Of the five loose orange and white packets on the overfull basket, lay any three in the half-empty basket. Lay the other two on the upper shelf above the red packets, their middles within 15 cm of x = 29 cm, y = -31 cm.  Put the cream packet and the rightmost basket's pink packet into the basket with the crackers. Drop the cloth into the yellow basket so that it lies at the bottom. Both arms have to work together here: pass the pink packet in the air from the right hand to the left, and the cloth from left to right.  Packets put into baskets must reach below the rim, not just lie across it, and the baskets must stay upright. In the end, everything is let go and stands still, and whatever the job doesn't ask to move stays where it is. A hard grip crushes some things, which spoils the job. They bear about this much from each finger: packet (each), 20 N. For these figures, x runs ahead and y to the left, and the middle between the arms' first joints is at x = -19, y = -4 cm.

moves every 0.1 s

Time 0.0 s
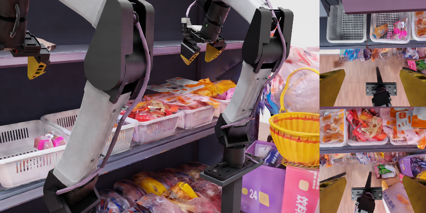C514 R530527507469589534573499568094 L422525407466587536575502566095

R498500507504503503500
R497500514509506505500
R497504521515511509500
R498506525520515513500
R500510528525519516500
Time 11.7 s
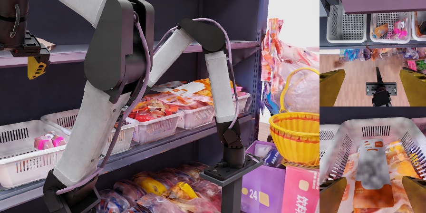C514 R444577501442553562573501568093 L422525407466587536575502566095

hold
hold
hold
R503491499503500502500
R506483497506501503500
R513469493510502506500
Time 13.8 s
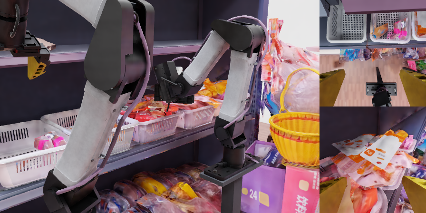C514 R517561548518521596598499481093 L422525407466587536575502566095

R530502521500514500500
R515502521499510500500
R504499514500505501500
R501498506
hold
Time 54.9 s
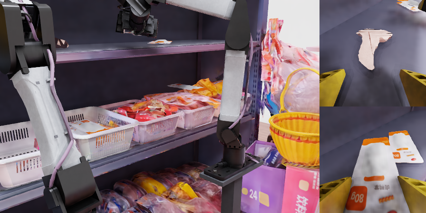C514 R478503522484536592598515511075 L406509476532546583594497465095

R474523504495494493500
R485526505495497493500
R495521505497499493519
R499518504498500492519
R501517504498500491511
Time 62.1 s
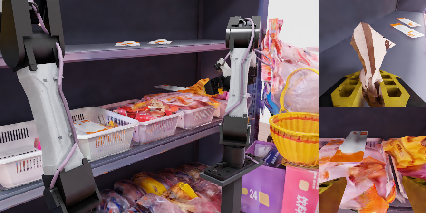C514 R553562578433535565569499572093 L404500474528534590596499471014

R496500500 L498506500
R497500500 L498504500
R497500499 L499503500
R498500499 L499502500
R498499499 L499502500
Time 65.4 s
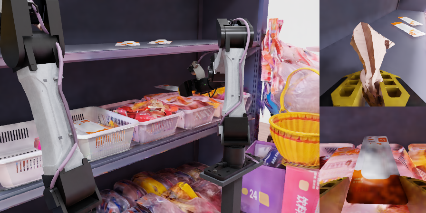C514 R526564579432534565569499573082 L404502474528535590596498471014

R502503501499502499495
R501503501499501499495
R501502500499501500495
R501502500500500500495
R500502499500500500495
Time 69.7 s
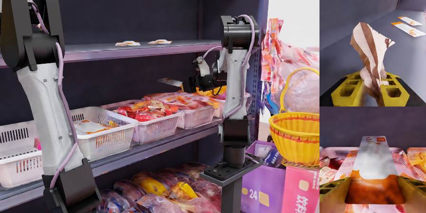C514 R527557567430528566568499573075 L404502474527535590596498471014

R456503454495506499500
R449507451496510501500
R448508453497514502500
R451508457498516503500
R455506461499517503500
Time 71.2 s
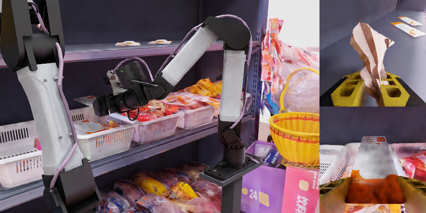C514 R453564503435533568572498570075 L404502474527535590596498471014

R472537491491503494500
R481539495490502492500
R491535500491503493500
R494531502492502493500
R497522503494502495519
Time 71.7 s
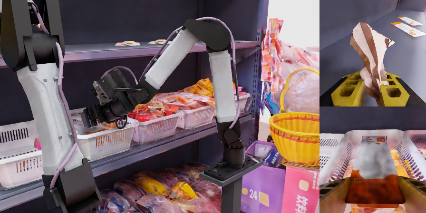C514 R446573501438544565572499569079 L404502474527535590596498471013

R498514502497502497519
R499510503498502498512
R501511502498502498500
R501512502498502498500
R501512502498502498500
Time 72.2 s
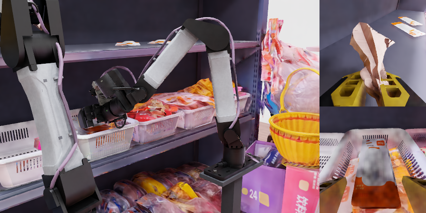C514 R445573501438545565572500569093 L404502474527535590596498471013

R501512502499502498500
R501512502
R501511502
R501508502
R501503502
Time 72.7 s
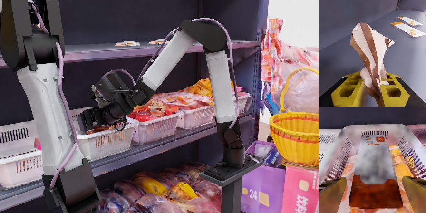C514 R445576501440547565573500569093 L404502474527535590596498471013

hold
hold
hold
R503492499503501502500
R506484498506502504500
R513473490509500506500 L503498499
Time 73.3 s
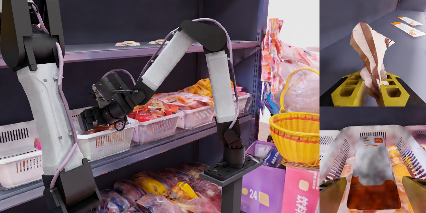C514 R446575502441545567574499567093 L404502474527535590596498471013

R519463482512497507500 L505496498502499500500
R533462474512490504500 L516493491503497500500
R542464472512484501500 L525489485504496500500
R555475475511480495500 L541483475506493501500
R559484474511477491500 L553479470507492501500
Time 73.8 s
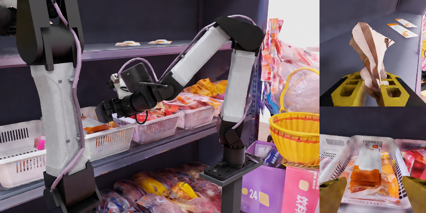C514 R462563494431535564566492575093 L415501466525533591597495475013

R557491471511474488500 L566482464507490500500
R554498469512472486500 L569480461508488499500
R546500466516467485500 L565489466506486496500
R541502462519462484500 L558495472505485493500
R534501459524458484500 L547512489501488485500
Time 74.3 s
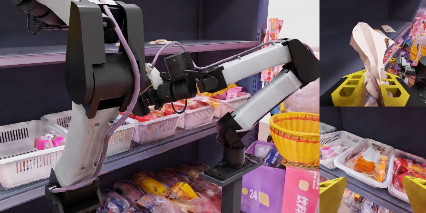C514 R482552485415528545538475589093 L451497448520524595598495481013

R529501456527455484500 L539527503497489479500
R527502454528454485500 L533546518493493473500
R526501452528453486500 L530560530489495469500
R526491454526455490500 L524561532490495472500
R525482455525456495500 L522552531494497477500
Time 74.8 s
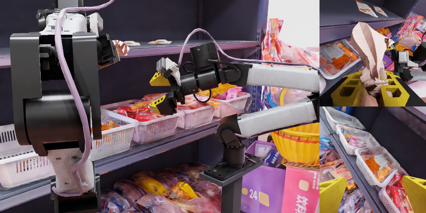C514 R493546476405528514496445583093 L471523451533533589590461482013

R522482460521462497500 L512540527500496486500
R520486463519467498500 L505535526504496492500
R515489471513475499500 L500526521505496497500
R511490480510483500500 L498521516503497499500
R507495485506488500500 L497505513504497501500
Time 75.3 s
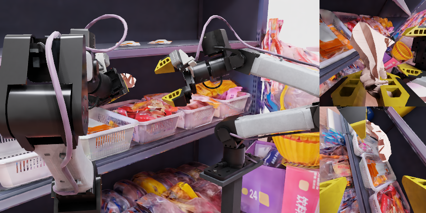C514 R499539471404529498477430568093 L474543456535537586585450486013

R503498486503490500500 L497497511505498501500
R502501488501492500500 L497491509506498501500
R501502490500493500500 L498493508505498501500
R501500491500494500500 L498495507504498501500
R501500492500495501500 L498495507503498501500
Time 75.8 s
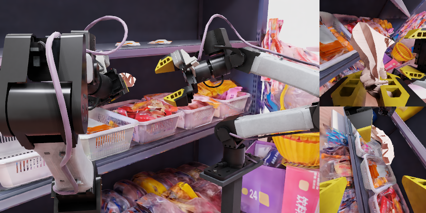C514 R500539469405530494474429566093 L474542457535534587586451485013

R501500493500496501500 L498496506502498501500
R501500495 L498498504
R501500497 L499497502
L499497501
hold
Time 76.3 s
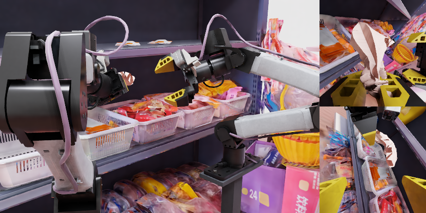C514 R500538468405529491472429565093 L474542459533534588586451486013

hold
hold
R500502501
R499502501
R497501501505498499500
R494499502510496499500
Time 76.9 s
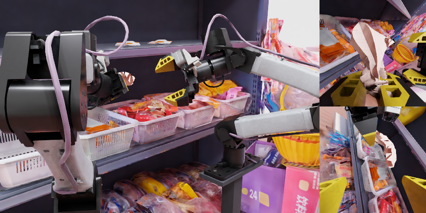C514 R500538467405529491472427563093 L474542459533534588586451486013

R489496505517493498500
R483493507522490497500
R477486509530486496500
R473481509535482496500
R471479510537481496500
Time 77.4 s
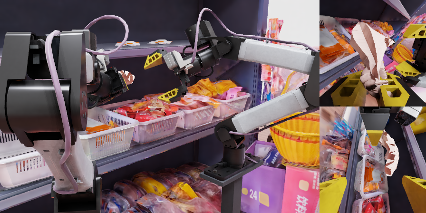C514 R492536470409539485458417536093 L474541459533533588586452486013

R471482512537481496500
R474485511533485496500
R476486511529488497500
R474491508521493499500
R472495507515497500500
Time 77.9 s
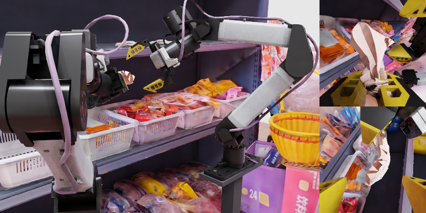C514 R481532472414549483450413499093 L474541459533533588586452486013

R470503504509499501500
R468505503506501503500
R472505501504501503500
R477509499502501501500
R485509502501502500495
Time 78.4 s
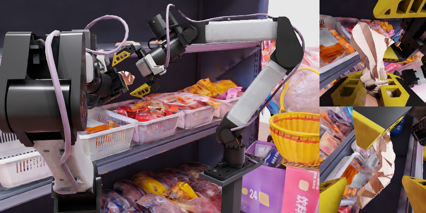C514 R472536471416551482449414492092 L474541459533534588586451486013

R491506503500503500495
R495502504500503500490
R496501504500503501490
R496501503500502500490
R496501503500502500490
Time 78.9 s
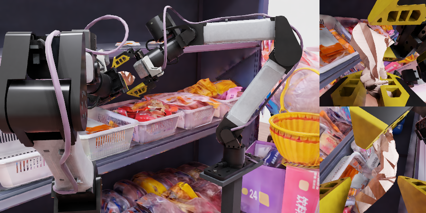C514 R471536471416551483450414493076 L474541459533534588586451486013

R497502502500502500490
R498502502500502500490
R499502501500501499490
R500503501499501499490
R500503500499500499490
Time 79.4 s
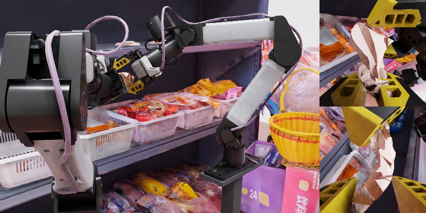C514 R470536472415550485450414494058 L474542458533535588586451487013

R501503499499499499490 L500498501
R501503499500499499490 L500497501
R501503499500499499490 L500497501
R501504499499499499490 L500497501
R502504498499499498490 L500497501
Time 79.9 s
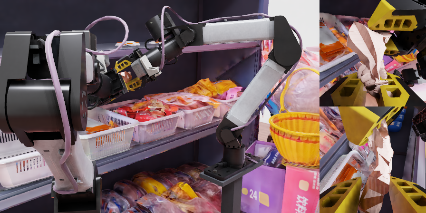C514 R470536472414550485451413494041 L474542458533535588586451487013

R502504498499499498490 L500497501
R502504497499499498490 L500497501
R502504497499499498490 L500497501
R502504497499498498490 L500496501
R502504497499499498490 L500496502
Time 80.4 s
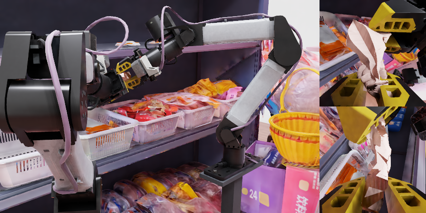C514 R470536472414549486451413494028 L474543458533536587586451487013

R502504497499498498490 L500495502503500500500
R502504497499499498490 L500495502503500500500
R502504497499499498495 L500495502503500500500
R502503497499499498495 L500495502503500500500
R502503497500499499495 L500495502503500500500
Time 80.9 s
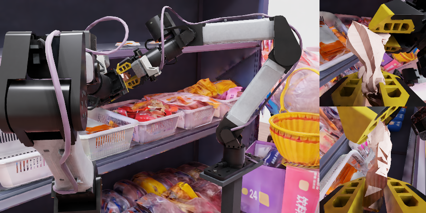C514 R470536472414550486451413494027 L474543458533536587586451487013

R501502497500499499505 L500496502
R501502497 L500496501
R501502497 L500496501
R501502497 L500496501
R501502497 L500496501
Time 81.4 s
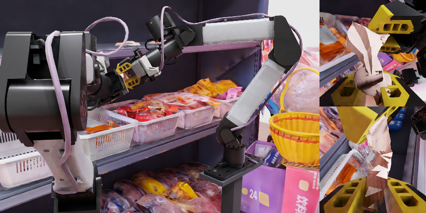C514 R470536473414550486451413494027 L474542458533535588586451487013

R501502497 L500496501
R501502497 L500496500
R501502497 L500497500
R501502497 L500497500
R501502497 L500497500
R501502497 L500498500
R501502497 L500498500
R501502497
R501502496
R502503497
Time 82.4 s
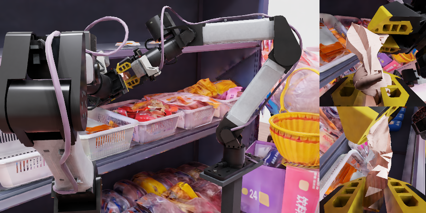C514 R470536473414549486451413494027 L474542459533534588586451486013

R502503497 L500499499500500501528
R502503497 L500499499500500501528
R501502496 L499503497498500500517
R502501496 L498509497495500500500
R510501495499497498500 L496509490494500500500
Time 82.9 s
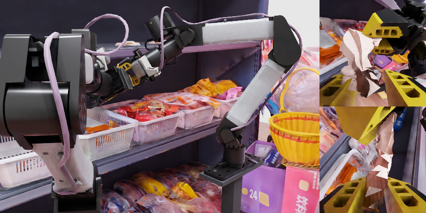C514 R470536473414550486450413494027 L475540458535531589586451483040

R519500494498496496500 L495508483494501500500
R531493501496499497500 L491504478495499501500
R539483508495502499500 L489502475495498502500
R538479529492515503500 L492508486494496504540
R535479546491526505500 L489519499491490506540
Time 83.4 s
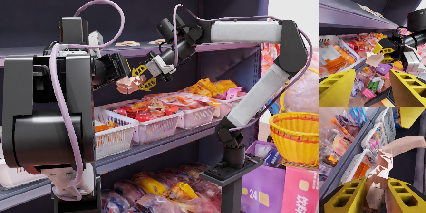C514 R483539477419557486442419507027 L471527453530518594589460479069

R537481560488538508500 L498536517487488508526
R542488567484545509500 L505547531486486510506
R554496568481552511500 L512554545486483515500
R561498566481555512500 L515557553487481520500
R568498557482557515500 L519562558486480524500
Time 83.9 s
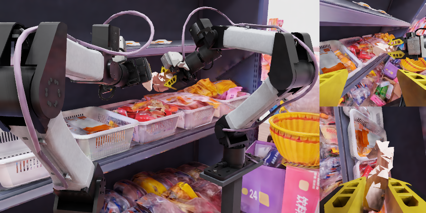C514 R505542502420555526468426559027 L481535470519523596596473488084

R571497550485557517500 L520560559487480526500
R577497547489559519500 L518557556488482524500
R581496547492560518500 L515553553488484521500
R593492557496562515500 L509554550486484515500
R604488567499562510500 L506557547484485511500
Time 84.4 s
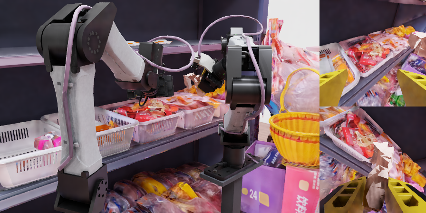C514 R538548520451554568539444573027 L494547497498528596600493504084

R620489575501562505500 L502560544482486508500
R633491578502562500500 L501563543480486507500
R644489568505561497500 L502566542479486506500
R652485557508560493500 L501570541478486506500
R652488538510557491500 L500573535477487507500
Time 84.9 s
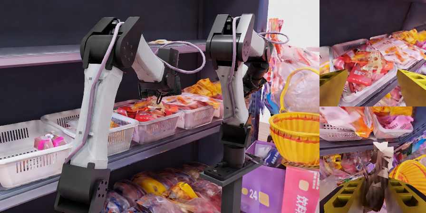C514 R583563541498569572586465537027 L499552522485527595598491518084

R648490526510554489500 L499574529476488507500
R631495518510547489500 L496568517477491507500
R617497516509541489500 L495563508478494507500
R602500521509535489500 L492560495478495508500
R594503526509531489500 L490558490478496508500
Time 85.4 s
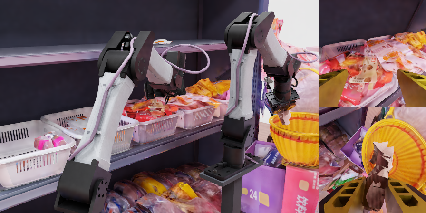C514 R620580545527576559595469496027 L502555534479528594596489524084

R587507532508528490500 L489560486478497509500
R584510534507526491500 L489560485478497508500
R579508533507524491500 L490560485478497508500
R574507531507522491500 L490560486478497508500
R563497525508518489500 L490557486478498508500
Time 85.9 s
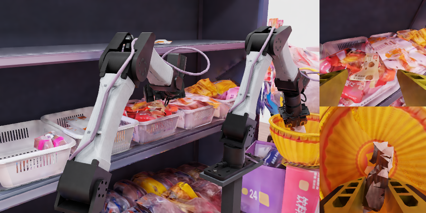C514 R638598555534581548594474477027 L501560534478532592596491526084

R555489522508515488500 L491547486481499508500
R544478515508511487540 L492533487485499507500
R539471513508509487540 L494522488488500505500
R535468510508508487531 L494519490490500504500
R533470509508507487509 L495515491492500504500
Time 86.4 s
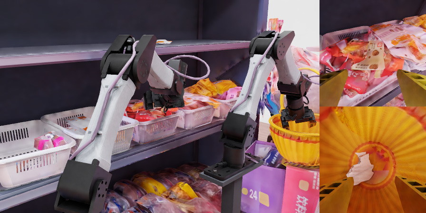C514 R643600558537581546592474473071 L500568532475540588596498528084

R531472507507507488505 L497512493494500503500
R530473507507507488500 L499507495496500502500
R531473507507507488500 L499502498
R530473507507507488500
R528474507507506489500 L500497500
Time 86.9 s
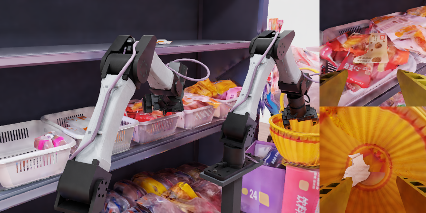C514 R646598558541579546591471470074 L499571530474545586596502528084

R522479506506505491500 L500496501
R513486505505503494500 L500496501
R507491505503501496500 L500496501
R502495503 L500496501
R500497502 L500496501
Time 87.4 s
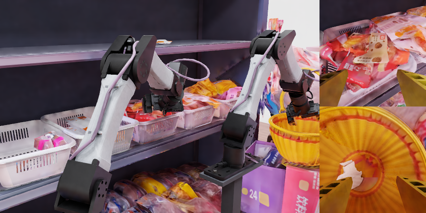C514 R651594560548573548587466465074 L499571530474545586596502528084

R499499501 L500496501
R498499501 L501497501
R498500501 L501497501
L500497501
L500497501
L500497501
L501497501
L501497501
L501497501
L500497501
L500497501
L500498500
L501498500
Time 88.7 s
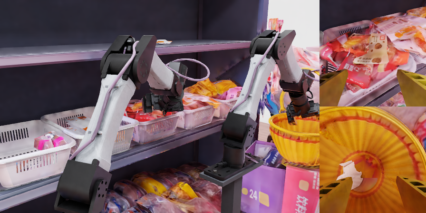C514 R651594560548573548587466465074 L499571530474544586596501528085

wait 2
R496492498502498498500 L503499505499506501500
R493485497505495496500 L506500510498513503500
R483472489509494493500 L506503518497519504500
R476459483513492491500 L503505525497523505500
R467449482519499491495 L500508529498518504500
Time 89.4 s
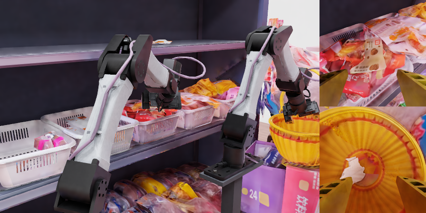C514 R644588554549569554587464466073 L499568535485544589599504515085

R462444486525505492495 L500517528497514504500
R445448496532513497495 L504527524496509503500
R432454505536519501495 L505531520496506502500
R424460521538519506495 L507527511495504501495
R426462530539519509495 L505523505495503501495
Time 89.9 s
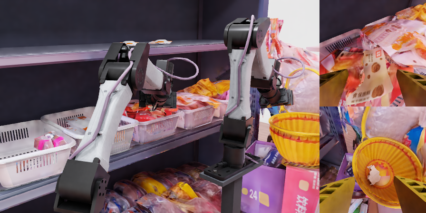C514 R616572555555548568583478448064 L497570543489543590599506509082

R439465543537516511495 L505519501495503501495
R448469551534513513495 L504519501496503501495
R459475557529511513495 L504520500495503501495
R465479562526510513495 L504521500495503501495
R471488559520509512495 L504519500496503501495
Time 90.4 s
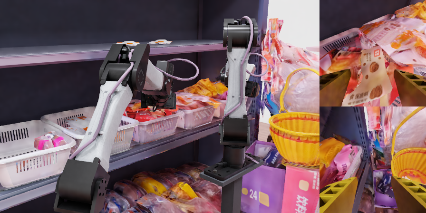C514 R591563579554532578580508441055 L498571544490544589599506508073

R476496553514509510495 L503514499497502500495
R482504548509509509495 L502510499498501500495
R483509546505509508500 L502509499498501500495
R486511536503507506500 L501508499498501500495
R489512527501505504500 L501507499498501500495
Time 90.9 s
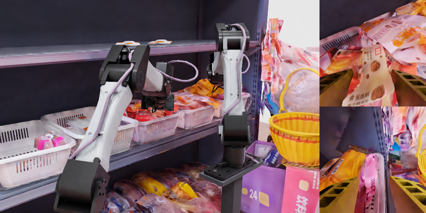C514 R582561600555527579576523439050 L497572544490544589599507508065

R496512512500504503500 L502507499498501500495
R501511505499503502500 L502506499498501499495
R502511501499503501500 L503506498498501499495
R501510500 L503506498498501500495
R501510501 L503506498498501500495
